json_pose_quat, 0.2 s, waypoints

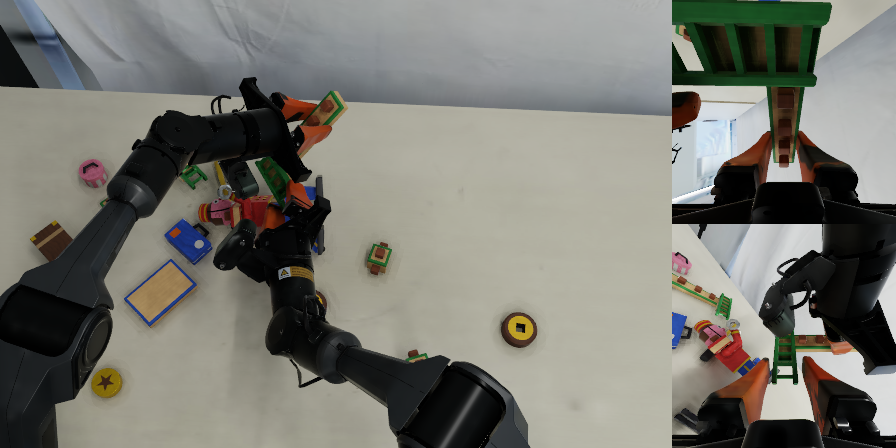R 437 52 170, 96 17 -24, 29 -59 75, 45. L 534 13 226, 52 -72 -46, 84 53 12, 31. Camera -17 -42 989, 46 2 -89, 4 -100 0
{"right": {"position": [0.437, 0.052, 0.170], "rotation": [0.214, 0.680, 0.396, 0.579], "gripper": 0.045}, "left": {"position": [0.534, 0.013, 0.226], "rotation": [0.478, 0.439, 0.732, -0.208], "gripper": 0.031}}

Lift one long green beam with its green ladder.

{"right": {"position": [0.435, 0.052, 0.170], "rotation": [0.214, 0.679, 0.397, 0.579], "gripper": 0.046}, "left": {"position": [0.533, 0.013, 0.227], "rotation": [0.479, 0.438, 0.731, -0.210], "gripper": 0.000}}
